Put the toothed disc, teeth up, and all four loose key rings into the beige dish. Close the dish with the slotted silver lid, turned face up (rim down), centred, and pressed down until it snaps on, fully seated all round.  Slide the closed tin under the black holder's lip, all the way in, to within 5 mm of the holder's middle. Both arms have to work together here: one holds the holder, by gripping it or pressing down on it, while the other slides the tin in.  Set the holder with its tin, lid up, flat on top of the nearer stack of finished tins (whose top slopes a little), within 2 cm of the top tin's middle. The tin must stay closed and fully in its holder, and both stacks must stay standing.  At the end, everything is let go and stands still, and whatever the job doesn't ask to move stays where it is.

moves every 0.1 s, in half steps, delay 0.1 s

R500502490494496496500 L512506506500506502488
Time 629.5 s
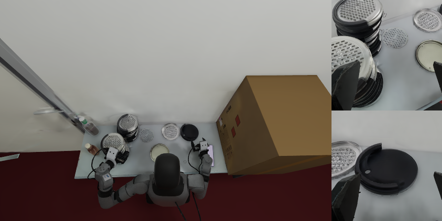C560 R561772349477530593597502523080e557763263 L439730316532557575592499461080e429728252

R499504480486492492500 L522512511500512504488
R501510458470480485500 L551528527498526508466
R500514442459472481500 L571540538498538512472
R502516428447468477500 L595556552496548514460e487488532
R502518420443466475500 L606568557496552514471e485476540
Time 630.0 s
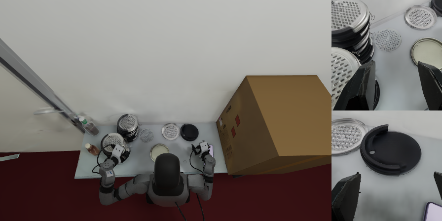C560 R561774342470549582593497535080e565759261 L447735321540559570585503448040e428729257

R504518420443468473500 L602576569498540508483
R504520420445470475500 L588582576502522502500
R504516438458478483500 L562596584502494492500
R505512454470486489500 L542604591502472484500
R505506478484496496500 L527610595501456480500
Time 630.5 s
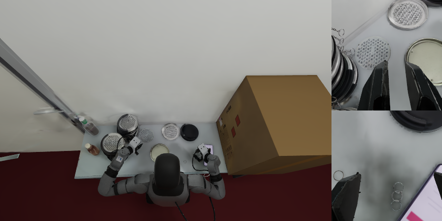C560 R561777327466579550582499558080e579747263 L465753338549561562575507434018e426727268

R508502490494500496500 L519616596499448478500
R508500498 L510624584495442478500
R508498502 L510634570490444482500
R510498502 L503602556490444492500
R510498502 L497566552492440496500
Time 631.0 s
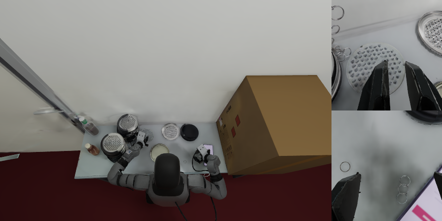C560 R561778324465582545580501560080e580746263 L469777358530555578595491469018e431742283

R508498504 L495532536490438498500
R508498504 L495514524488436498500
R506498502 L496500516486434498500
R504498502 L498496514488434498500
L494492514488432498500
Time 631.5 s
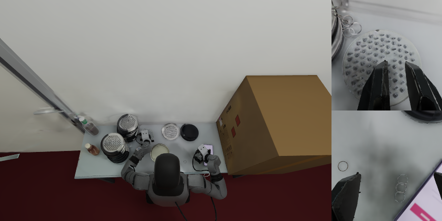C560 R562777324466582546581500559080e581745263 L469787363492564576598490519018e446756291

Re506490500 L492492514488432496500
Re508490498 L494490514488432496500
L494492514488432498500
L494492514488430498500
L494494512488430498500e587476550
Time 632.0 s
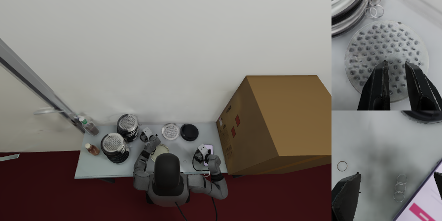C560 R562777325467582546581500559080e581744263 L469789364459574553576494565018e463759300

L492492512492438500500e579468544
L492492510492446500500
L492486512498460502500
L498484512500472502500
L502482514504488502500
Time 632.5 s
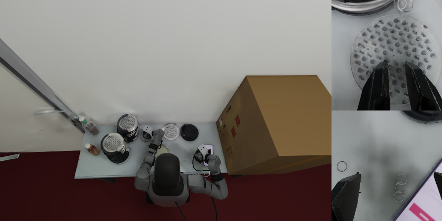C560 R562777325467582546581500559080e581744263 L467792364444579523542503591018e477754309

L506476518508496502500
L509472522510502502500
L511468524512504502500
L511468524512506502500
L511468524512506502500
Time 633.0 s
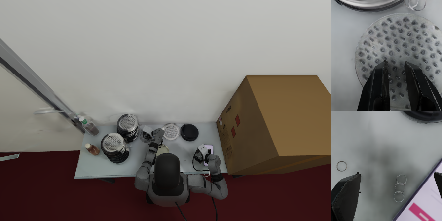C560 R562777325467582546581500559080e581744263 L466793363442580519537505593018e478752310

L509476520510504502500
L506484512506502502500
L504492506
L502498502
hold
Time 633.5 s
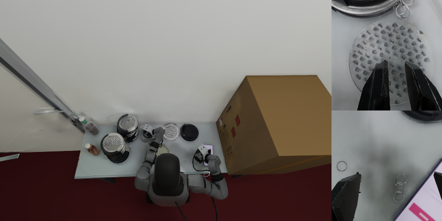C560 R562777325467582546581500559080e581744263 L468790366442578523539502592018e479751311

hold
R508524500496510498463 L500512498
R518550500490522496463 L500524496
R520570497486530494463 L498536492
R524574499486532492482 L496546490
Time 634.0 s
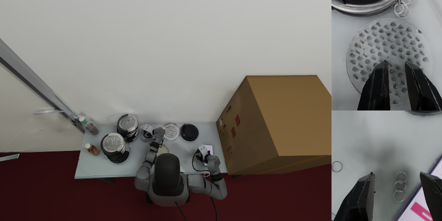C560 R564782325471584546585501552044e580746263 L468791366443578524539500592018e479751310

R516548498490520494492 L496538492
R508524498494508496500 L496530492
R500506500 L498514496
L500510496
L500508494498500500483
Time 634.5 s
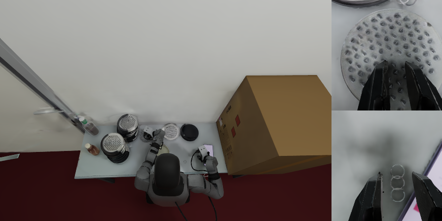C560 R566790324478587544591501542032e578749263 L468796365442578524539500592017e480751310

L500508494496500498483
L500510494496500498493
L500510494
L500508494
L500508494
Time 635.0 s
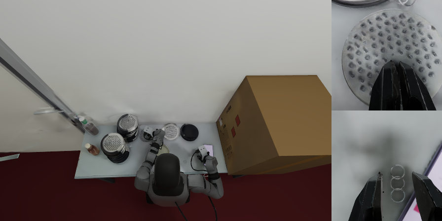C560 R566790324479587544590501543032e577750264 L468796365442578524539500592004e480752310

L500508494
L498506496
L498506496
L498506496
L498506496
L500506496
L498506496
L498506496
L500506496
L498504496
L498506496
L500506496
L498506496
R502508500 L498496496
R504518502 L500488496
R504528502 L500478498500514500497
R506534500 L502470502500526500497
R504528498 L504468512504550500497
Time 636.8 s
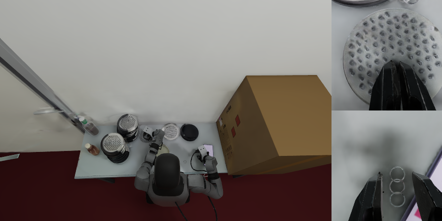C560 R566792325478587544590501543032e577750263 L467796364444579524542503591004e478753309

R504520498 L511468522506566500497
R502512498 L513470524508578500497e457526471
R502506498 L519472524508580498497e457516477
R500504496500500500483 L518472508506578496497
R500502496500500500483 L516472496506576498497
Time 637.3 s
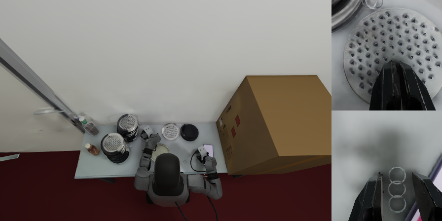C560 R567795325479587544590501543028e576751263 L468794365462579547581503559004e468760301

R500502498500500500490 L533474469506580496497
L545472449506580496497
L550472435506580494497
L554472431506580494497
R500502498500500500506 L552478427506578496497
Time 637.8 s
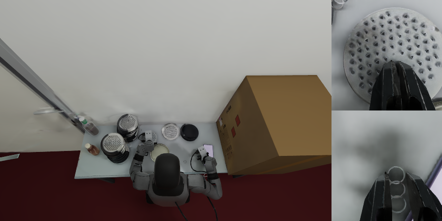C560 R567796325479587544590501543018e576751263 L473791355495580560600502505004e453760293

L556482423506578496497
L554486423504578496497
L550488423506576496497
L540490439506562496497
L535488455506546496497
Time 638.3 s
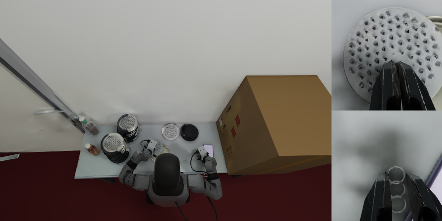C560 R567796325479587544590500543018e576751263 L483791336531581550586499449004e441755285

L522486483508524496497
L510488498506510498497
L500490510506500498497
L498490512506498498497
L496488512506498498497
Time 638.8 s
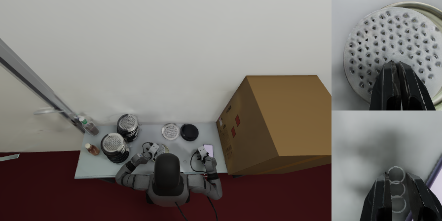C560 R567796325479587545590500543018e576751262 L487791330540580544576497435004e438752283

L496488514506496500497
L496490510506498500497
L498494508
L500496504
hold
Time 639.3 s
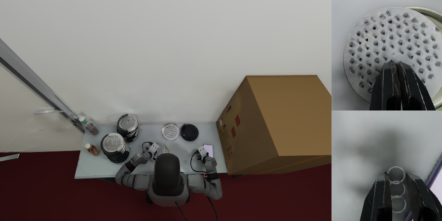C560 R567796325479587545590500543018e576751263 L487790332540579547577499436004e438752283

hold
hold
R500500502 L510504490
R498498504 L521510479
R494492508 L527522473
R490486514 L527532471
